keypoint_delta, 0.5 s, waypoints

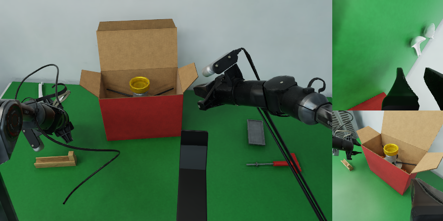R 85 507 585, -64 47 61, 69 -1 73, 0. L -321 675 645, -20 70 68, -45 -68 57, 38. Camera 752, 0 70 71, 100 0 0

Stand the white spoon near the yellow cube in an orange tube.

R500500500 L477521556457498479472490507
